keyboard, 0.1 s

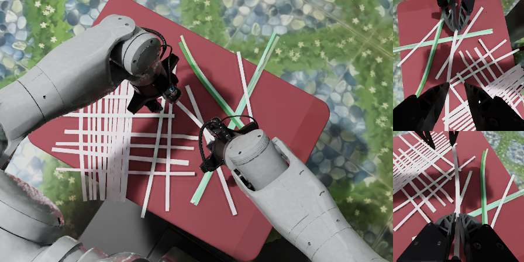R 46 1096 186, -28 91 32, 77 1 64, 8. L -71 1057 275, 20 97 -15, -62 0 -79, 29. Camera 1172, 0 98 19, 100 0 0

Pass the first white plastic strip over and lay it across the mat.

R> r1 w2 q1 x7 L> d10 r1 s1 e1
